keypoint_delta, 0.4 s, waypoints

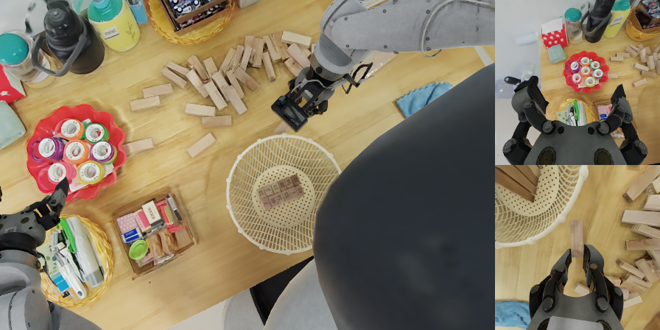R 104 894 285, -32 88 -34, -71 2 71, 21. L -371 715 95, -24 56 79, 96 3 27, 121. Camera 946, 0 98 19, 100 0 0

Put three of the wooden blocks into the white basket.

R504481503491507526522506496
